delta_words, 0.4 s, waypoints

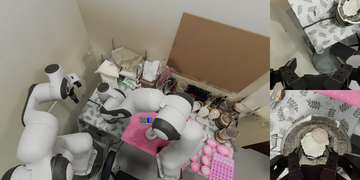R -166 1110 422, 0 100 0, -11 0 -99, 52. L -393 962 443, 0 100 -1, 64 0 -77, 85. Camera 1244, 2 89 46, 100 -2 0

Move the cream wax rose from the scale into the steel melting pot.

R left 1 up 67 near 1 tipaway 0 close 1 L right 0 close 1
